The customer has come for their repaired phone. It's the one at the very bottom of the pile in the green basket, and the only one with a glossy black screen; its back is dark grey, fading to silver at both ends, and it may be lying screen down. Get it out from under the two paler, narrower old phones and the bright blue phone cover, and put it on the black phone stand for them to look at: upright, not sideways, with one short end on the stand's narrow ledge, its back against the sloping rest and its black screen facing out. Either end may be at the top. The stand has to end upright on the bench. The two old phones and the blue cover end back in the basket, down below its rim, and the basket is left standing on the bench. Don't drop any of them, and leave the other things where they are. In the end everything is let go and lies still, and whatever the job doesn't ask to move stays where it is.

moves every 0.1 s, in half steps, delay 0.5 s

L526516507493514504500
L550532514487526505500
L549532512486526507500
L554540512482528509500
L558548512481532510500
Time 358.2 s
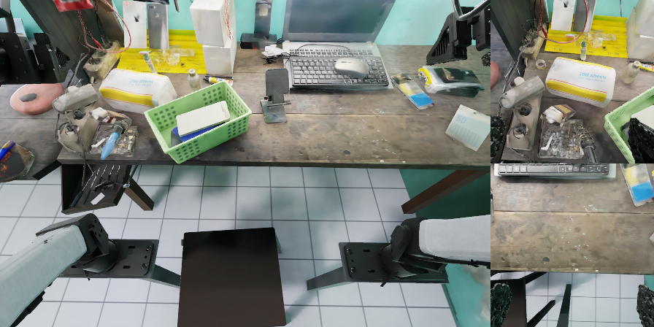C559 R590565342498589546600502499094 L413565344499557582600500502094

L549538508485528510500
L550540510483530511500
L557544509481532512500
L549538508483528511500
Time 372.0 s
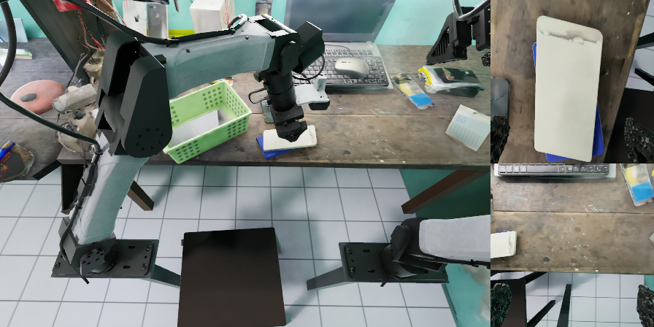C559 R590565342498589546600502499094 L527618349527596505517500402087

L405470512503482496500
L411464520505482493500
L414460525509484491500
L416460524511486490500
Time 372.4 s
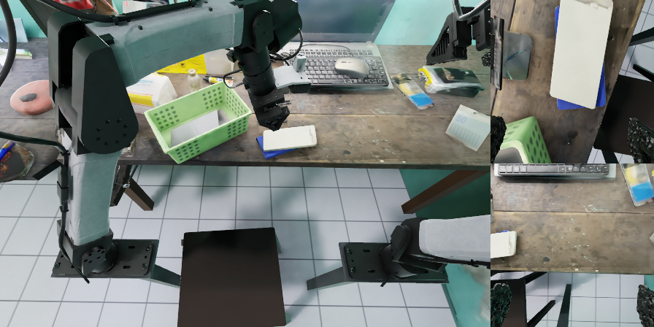C559 R590565342498589546600502499094 L511608351526596506527499404093

L416464522511486490500
L417464519509488491500
L423466518509488491500
L447468515509494491500
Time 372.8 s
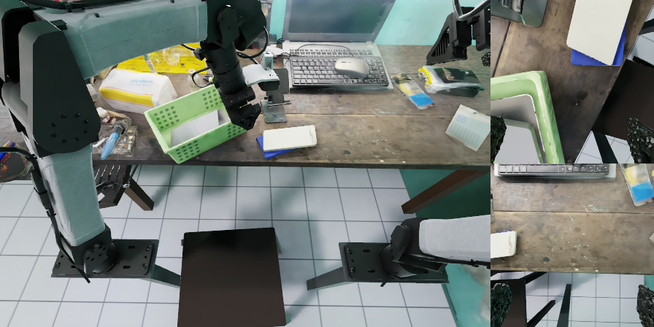C559 R590565342498589546600502499094 L495608352522597506537497407093

L455472510509496491500
L463472508509496491500
L463474506506496490500
L465472507506496490500
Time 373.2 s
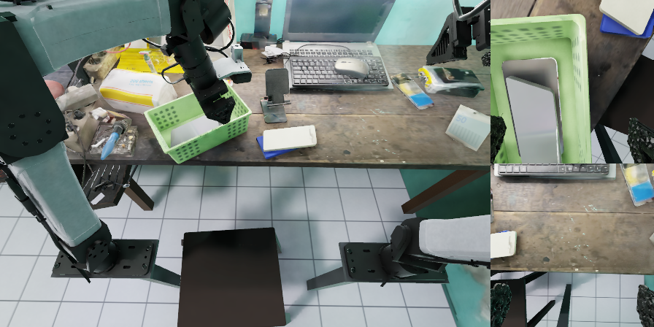C559 R590565342498589546600502499094 L481607355521597509546498411093

L473472505507498492500
L479472502507498492500
L480474501507498492500
L480474501507498492500
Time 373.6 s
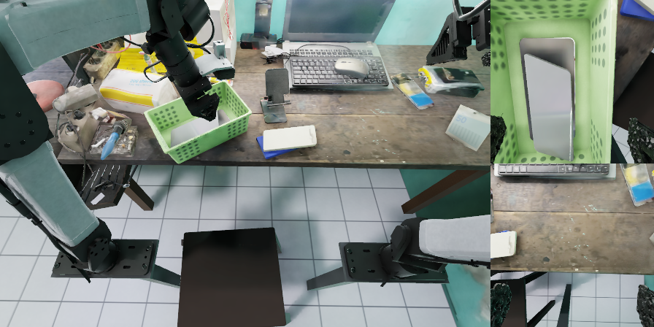C559 R590565342498589546600502499094 L474607356521597510548499413093

L479474502507498492500
L481474503507498492500
L488474502507500492500
L493474499507500492500
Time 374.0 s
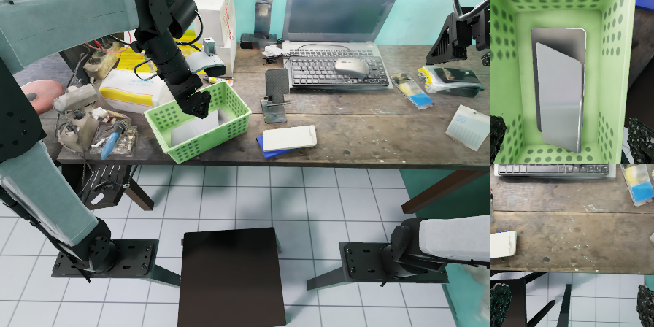C559 R590565342498589546600502499094 L470606357521597511551499414093

L496476497504500491500
L498476496504500491500
L499476498505500493500
L497476499507500492500
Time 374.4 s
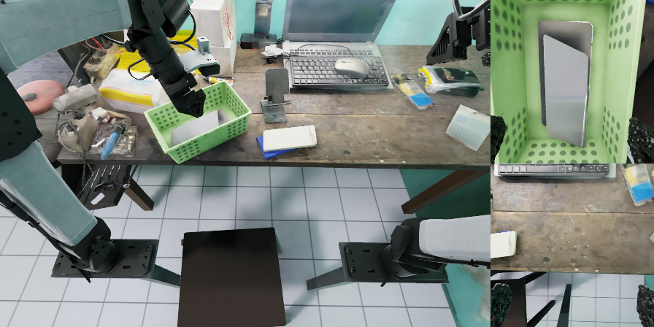C559 R590565342498589546600502499094 L467606358521597512552499415093

L497478499505500493500
L498486501504500495500
L501496502
L503502501
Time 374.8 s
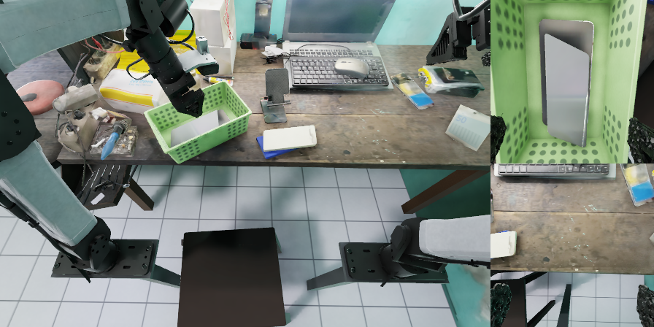C559 R590565342498589546600502499094 L467606358521597512552499414093

hold
hold
hold
hold
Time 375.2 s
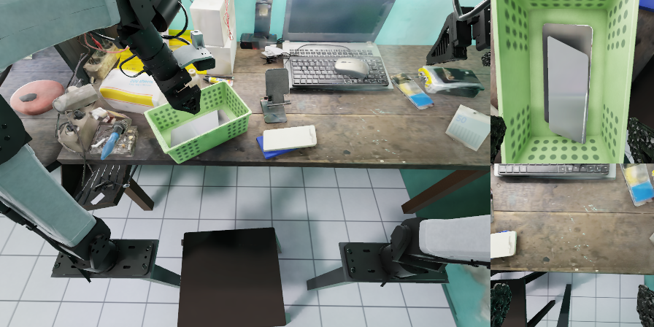C559 R590565342498589546600502499094 L466602357524596514552499415093

hold
L500530500500500500493
L499560498500500500493
L496578497500498500487
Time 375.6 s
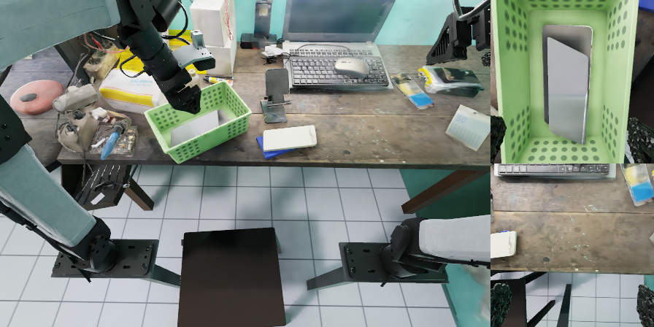C559 R590565342498589546600502499094 L466603357524596514552499415093

L498578505502498499491
L502566517507498496495
L504560520508498498500
L503542519506498499500
L501540520
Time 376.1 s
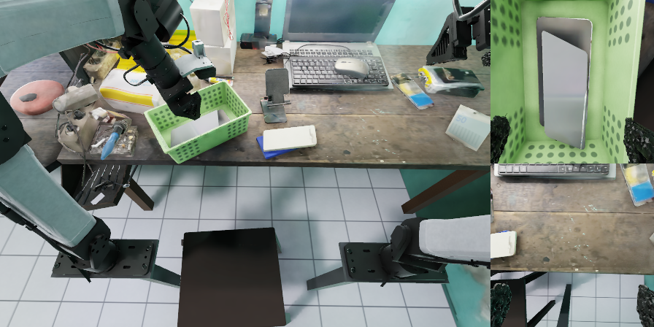C559 R590565342498589546600502499094 L466611355523597511552497415083

L499542516
L498550510
L497552506
L497548506
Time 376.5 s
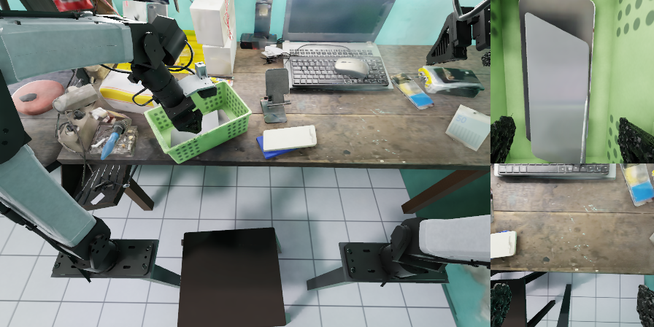C559 R590565342498589546600502499094 L466620355524596513552498414079

L496540505
L495538503
L494540501
L493544499495498503500
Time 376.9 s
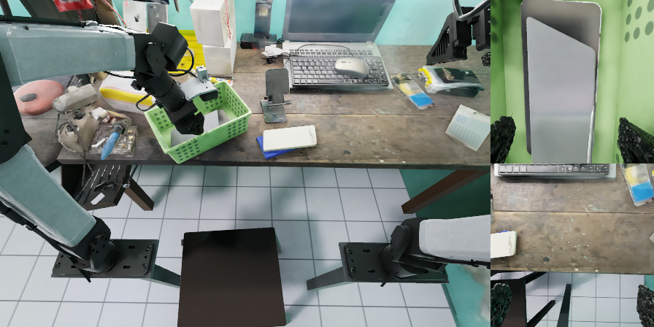C559 R590565342498589546600502499094 L466623356526595516552500414079

L493544499495498503500
L492536502495498503500
L493530504495498503500
L495526503493498504500
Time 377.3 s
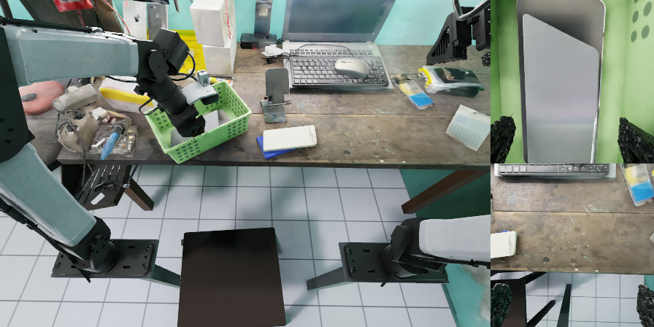C559 R590565342498589546600502499094 L466626356526595516552501414079

L494526501493498504500
L493526499493498504500
L493524499493498504500
L496520500495498503500
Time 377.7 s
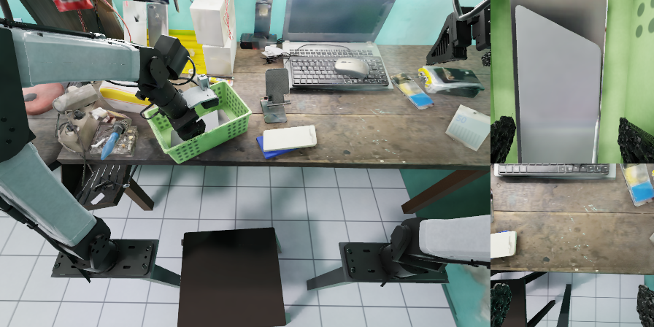C559 R590565342498589546600502499094 L466628356526595517552501415079

L497512499
hold
hold
hold
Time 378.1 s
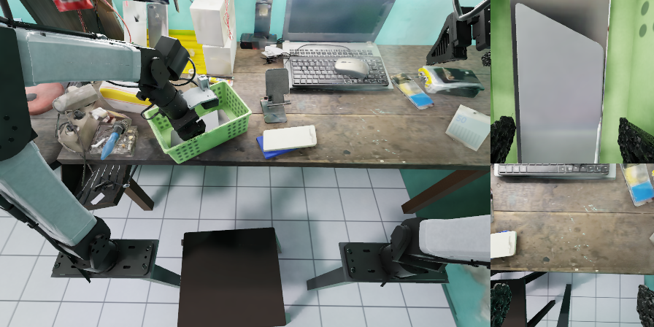C559 R590565342498589546600502499094 L466629356526595516552500415079

L499500503500500500493
L499500503500500500493
L498500501500500500486
L499498503500500500486
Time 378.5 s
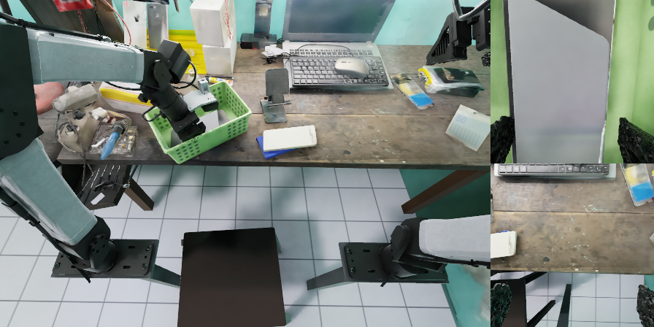C559 R590565342498589546600502499094 L466631356525596514552499415079

L499498503500500500486
L500498500500500500486
L500498500500500500486
L500498500500500500486
L500498500500500500493
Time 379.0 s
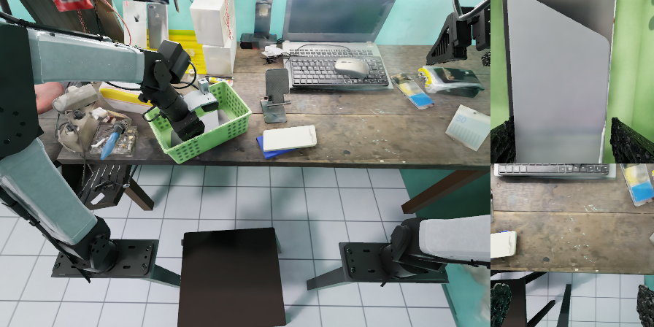C559 R590565342498589546600502499094 L465631356525596514553499415061

L500498500500500500493
L500498500500500500493
hold
hold
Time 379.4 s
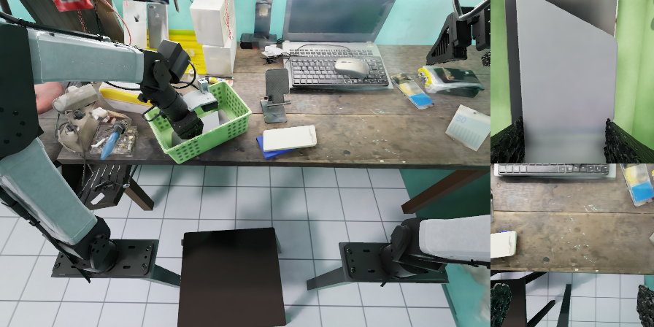C559 R590565342498589546600502499094 L465632356525596514553499415056

hold
L499468498
L500438496
L500424500
L500402500
L499388494
L497388490506500499490
L509388486506502499490
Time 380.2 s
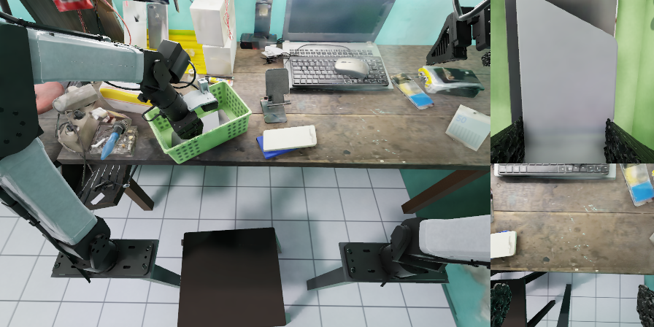C559 R590565342498589546600502499094 L465630356524596513553498415056

L522392482504506498490
L525404482
L551426477502510499490
L572452473502512499490
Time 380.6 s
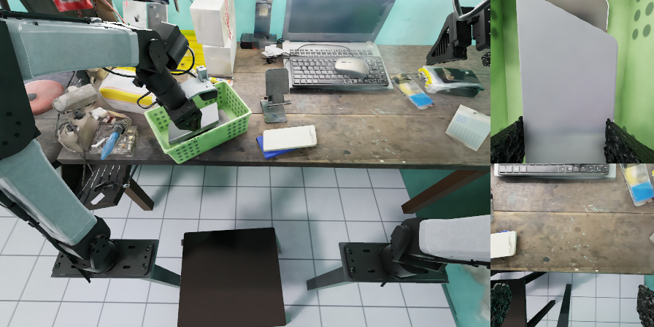C559 R590565342498589546600502499094 L465619357524596513553498415055

L585470473500514500490
L592484481498512501490
L589494489498510501490
L588496492499508503490
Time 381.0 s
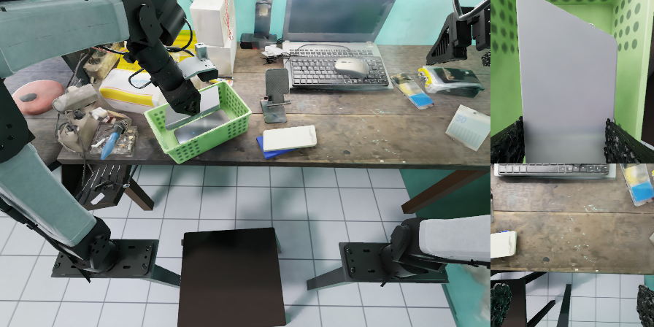C559 R590565342498589546600502499094 L468608358525596514551500414055

L562492492
L562490494503506501490
L569490493502506499490
L585490494502510499490
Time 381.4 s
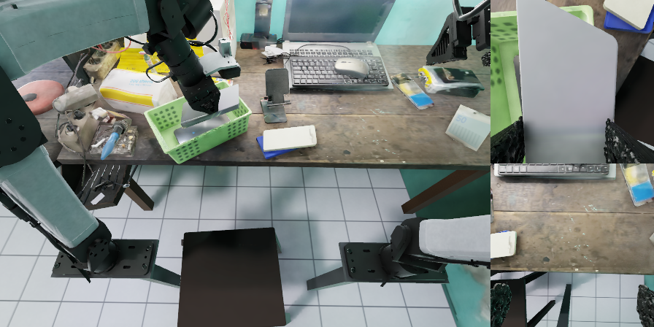C559 R590565342498589546600502499094 L483605354527596511541499409055

L568492491502508499490
L566494488501508502490
L569492489501508502490
L588490492502510499490
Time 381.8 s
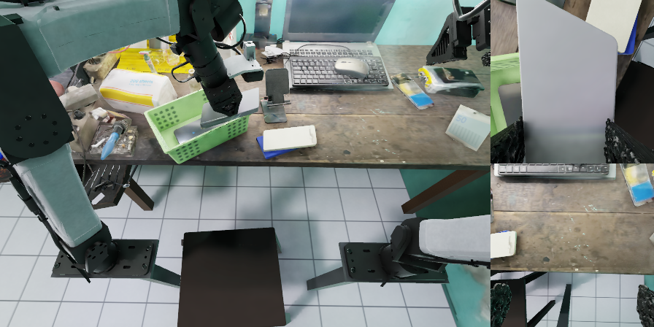C559 R590565342498589546600502499094 L493605354526596509536499407055

L566492488500508500490
L562498485498508501490
L565498486499508503490
L583500486499510503490
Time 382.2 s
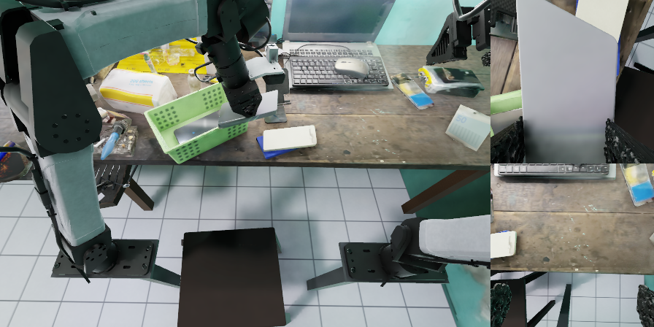C559 R590565342498589546600502499094 L505605353527596507530499405055

L577528479500510500490
L558554476497508504490
L533558480
L524572494
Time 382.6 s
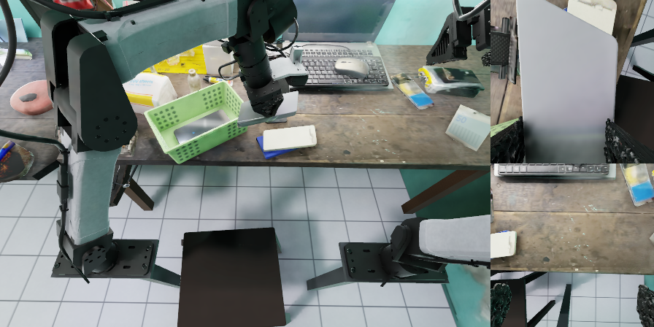C559 R590565342498589546600502499094 L516605354528596506524499403055

L518584500
L517574498
L522560504507500492490
L527550508511498490490
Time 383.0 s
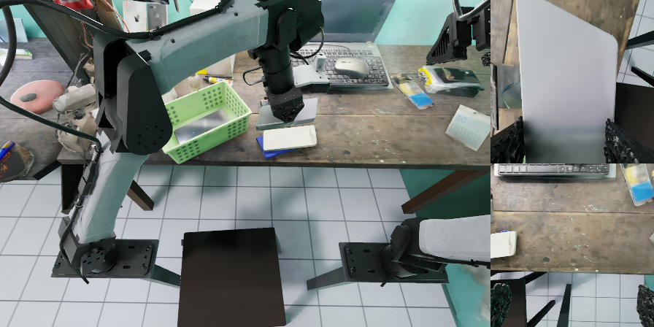C559 R590565342498589546600502499094 L526611351527596504518499402055

L524542508509498491490
L523528506509498491490
L520516503507498492490
L510514497505498497490
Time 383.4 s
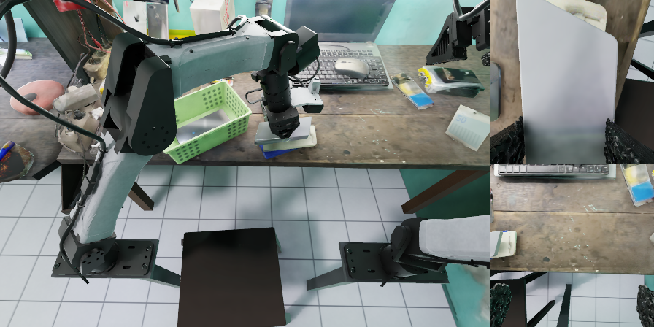C559 R590565342498589546600502499094 L525623350523597500518496402055

L505514497504498498523
L505514497504498500523
L504510495504498500517
L507504496
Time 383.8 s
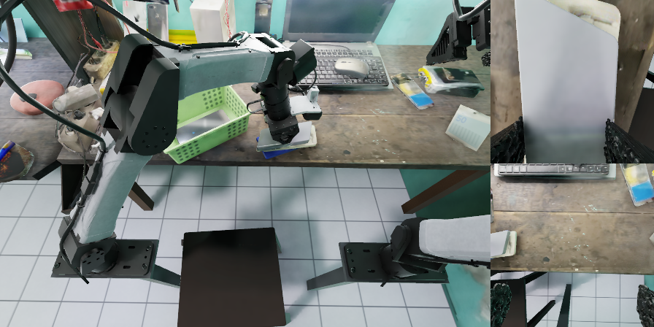C559 R590565342498589546600502499094 L527629351527596502518497402055

L504504495
L506500494
L500466491
L494434489
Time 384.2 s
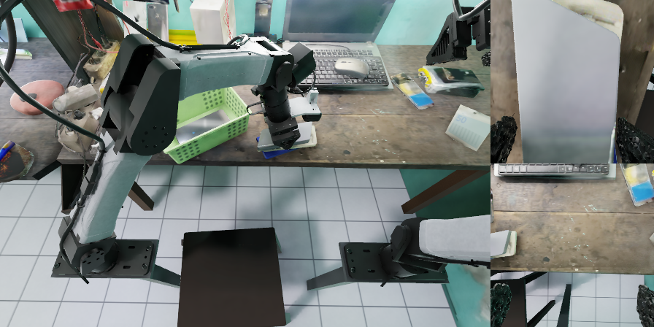C559 R590565342498589546600502499094 L527631351527596503518498402077

L487406489
L486402491
R485502501502492504500 L485382497504498495500
R471502504506484508500 L478376498503496496500
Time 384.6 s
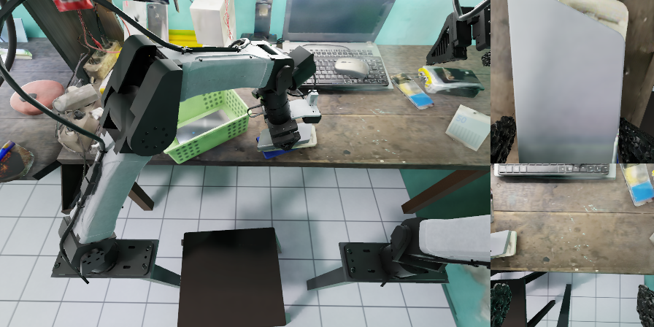C559 R590565342498589546600502499094 L527632350527596504518499402078

R458504506508476511500 L471370497501494497500
R464502505510480511500 L471396497499494498500
R458494506513476511500 L443418499498490501516
R450490508517474511500 L417438501498486501516
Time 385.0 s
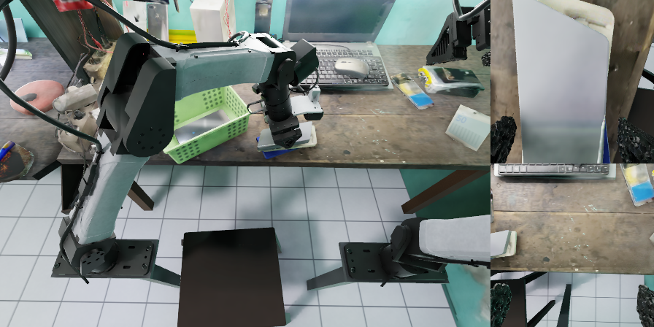C559 R590565342498589546600502499094 L527625350527596504518499402078

R444490509519468515500 L394446509498482501509
R453490509515474512500 L412454513498484501500
R453490509515474512500 L418462516500486500500
R448490509518472513500 L417474510500488500500
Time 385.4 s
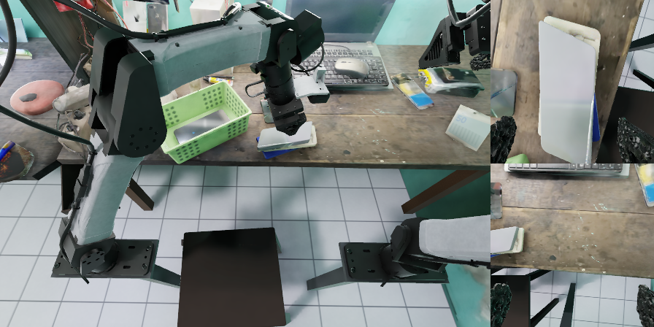C559 R588567342492589545600506505094 L527613350529596506519500402081

R443494508517468516500 L402480507498486501500
R452488507517474511500 L424472515503488496500
R450486508518472513500 L428464522508488494500
R447488507518470513500 L426468519508490494500
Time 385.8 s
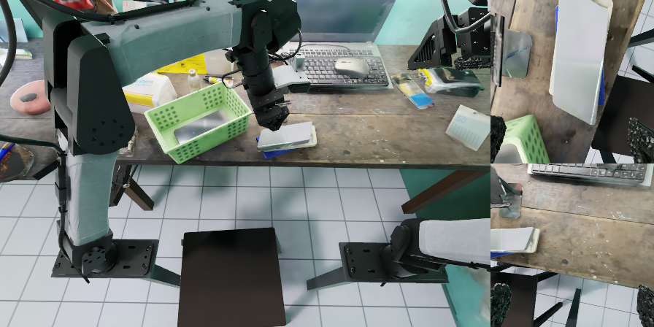C559 R582567343482586548598512516094 L513607351527596508528500404093

R443490508519468515500 L414472516506490494500
R451488506516474514500 L431472519506492494500
R451486506518472513500 L431470519506494494500
R448486505519472515500 L429474515506494494500
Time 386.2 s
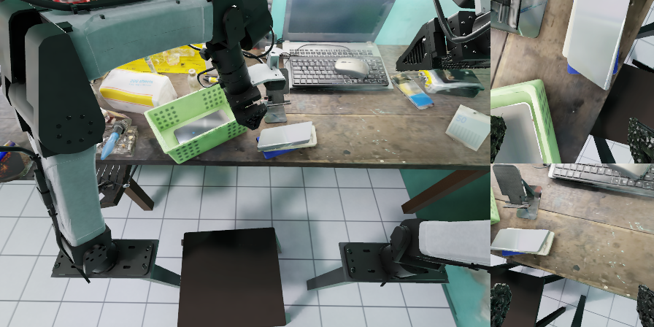C559 R576568344472583548595516526094 L500608352524597507536498407093

R444488505520470517500 L418476512504494495500
R450486504516472514500 L429474511504494495500
R454482504518474513500 L441474508503496494500
R458484502515476512500 L453478505503498494500
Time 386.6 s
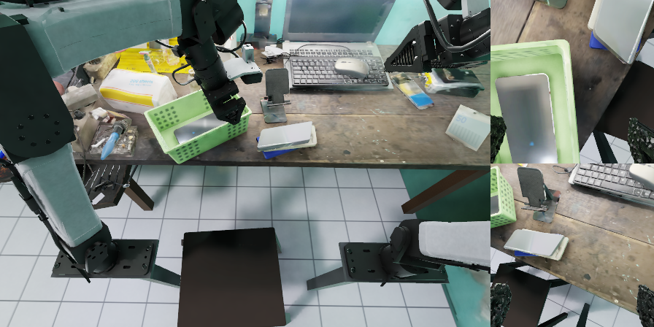C559 R571569345463580548591520537094 L489606354524597510543499410093

R460488501515478512500 L455480501502500495500
R462490502513480511500 L460480501502500495500
R466488500512482510500 L468478499503502494500
R470486500512484510500 L473480496501502493500
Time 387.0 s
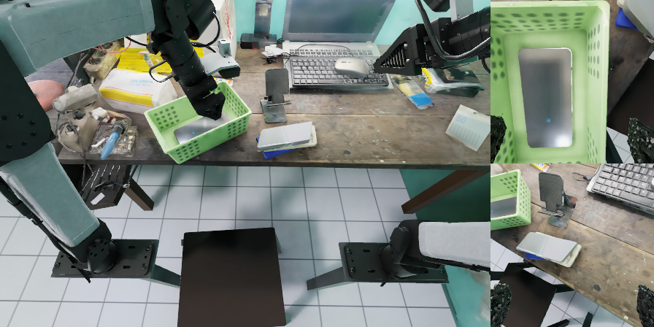C559 R566570346454575547585523547094 L477605356522597512549500413093

R472488499511486508500 L478480496501502493500
R474492498509486509500 L478480498501502493500
R474490498509486509500 L479480495502502495500
R474490498509486509500 L478480493502502495500
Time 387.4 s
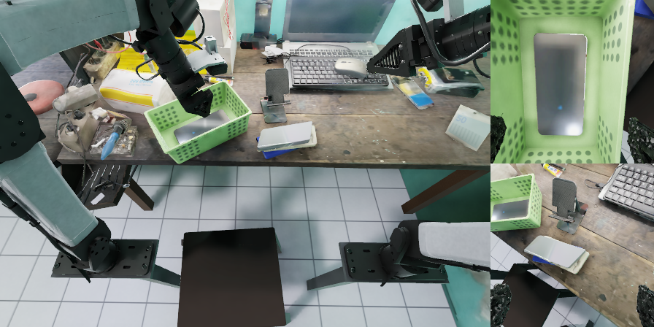C559 R562570347449572546582524553094 L471605358521597513552500414093

R477490499508488507500 L482480491502502495500
R478492498507488505500 L486480491502502495500
R481492499507490505500 L491482491501504493500
R483492498507490505500 L494482492501504493500
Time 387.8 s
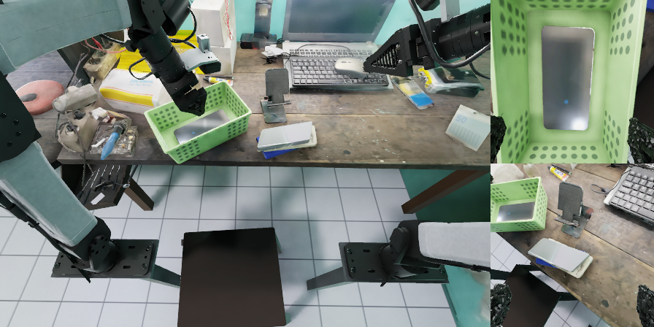C559 R561569347446571546580525555094 L468605358522597514553500415093

R483492498507492505500 L494482492501504493500
R483494498506492506500 L494482492502504495500
R486492496505492504500 L496484493
R492490497504496503500 L498492492
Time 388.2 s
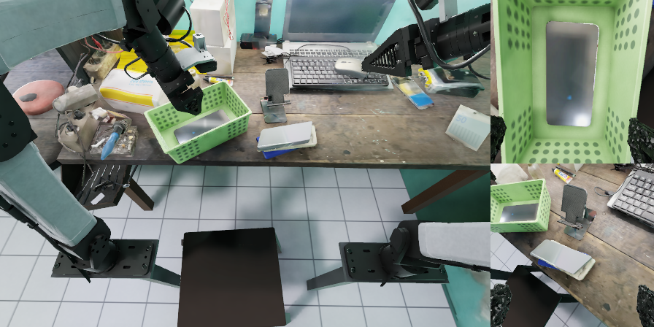C559 R560569347445570546578525557094 L466605358522597514554500416093

R495492498 L499500494
R497494499 L497504495
R499494498 L498504496
R502496499 L498504496
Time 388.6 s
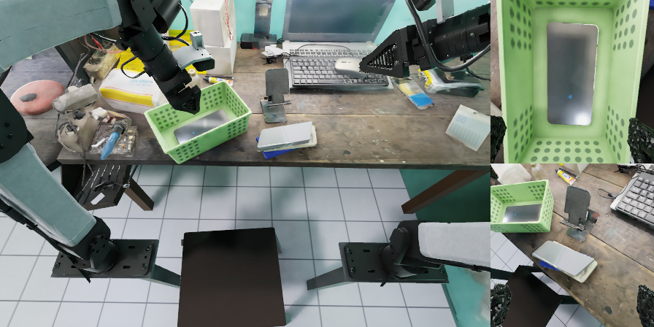C559 R558569347442568545576526559094 L465603358524596516553501415093

hold
hold
hold
hold
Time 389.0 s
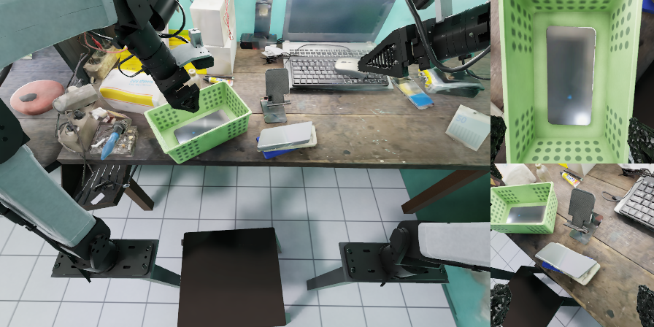C559 R558569347441567545575525561094 L466602358525596516552500415093

L500532500496500505500
L501562502493500508500
L503586505492500511500
L506570515497498508500
L506578524501498511500
L508582528503498510500
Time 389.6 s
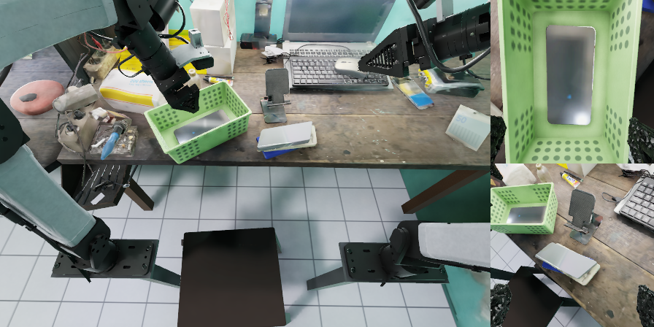C559 R558568347441567545575525561094 L465603358525596515552500415093

L510592527501500511500
L510576524501500511500
L512564523504500507494
L511554521507500505494
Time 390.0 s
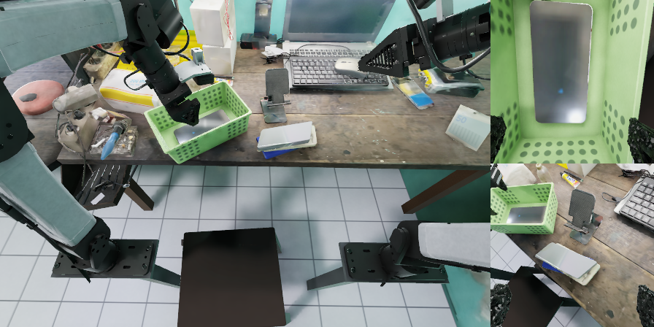C559 R558568347441567545575525561094 L464611355522597509552496415093

L510556519506498503500
L508556516505498504500
L509550518505498504500
L509540518505498504500
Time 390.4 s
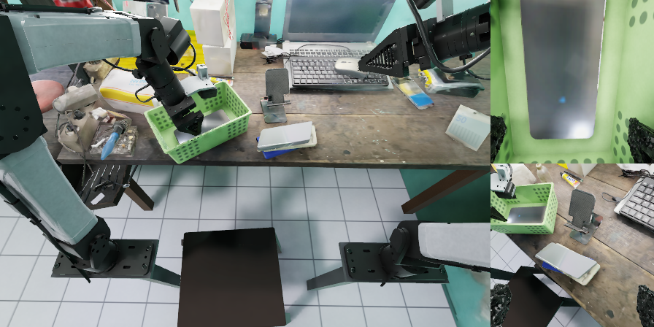C559 R558568347441567545575525561094 L464622356518598507552496415091

L508538516503498505500
L508540511503498505500
L506542508
L506544506
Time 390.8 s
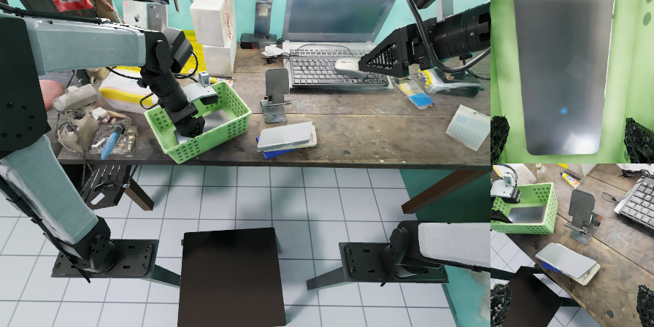C559 R558568347441567545575525561094 L464628356518598507552497415088

L506536508
L507530510
L508526511
L507526510
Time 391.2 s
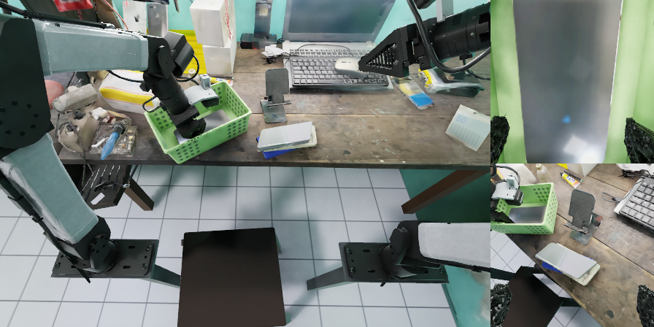C559 R558568347441567545575525561094 L464630356518598508552497415088

L507526510
L506520506
L503510505
L500502504
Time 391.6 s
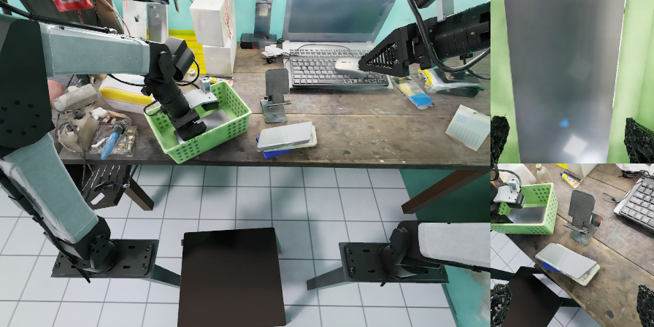C559 R558568347441567545576525561094 L464631356519598509552498415088

hold
hold
L500500500500502500491
L500500500500502500491
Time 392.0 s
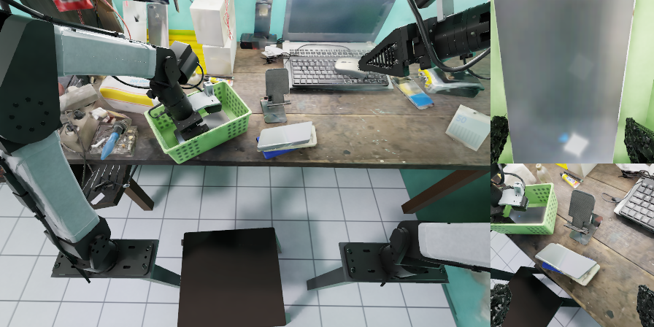C559 R558568347441567545576525561094 L465635357517598509552499415088

L500500500500502500482
L499500498500502500482
L499500498500502500482
L499500498500502500491
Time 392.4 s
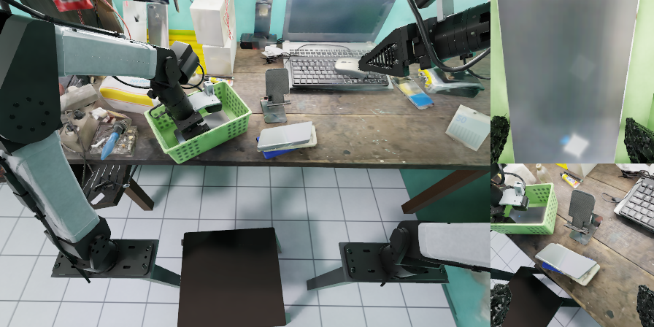C559 R558568347441567545576525561094 L465635358516598509553499415084

L499500498500502500491
L499500498498502501491
hold
hold
